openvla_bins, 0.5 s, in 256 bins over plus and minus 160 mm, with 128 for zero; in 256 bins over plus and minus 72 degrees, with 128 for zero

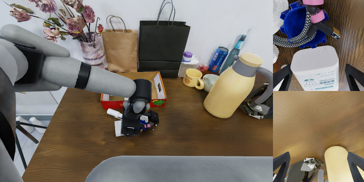R 397 72 340, -1 70 71, -86 -36 35, 89. L -37 153 581, -20 68 70, 1 72 -70, 82. Base. Camera 554, 1 -70 -71

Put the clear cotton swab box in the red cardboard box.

128 128 128 128 128 128 253 129 132 131 128 129 128 45 128 128 128
